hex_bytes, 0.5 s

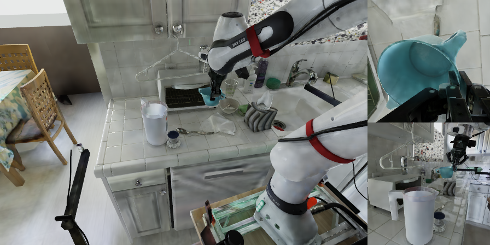R 129 450 733, -6 98 19, 2 19 -98, 4. Camera 925, 0 63 78, 100 0 0

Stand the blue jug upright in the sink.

A7C6228617DD8107AEFFF
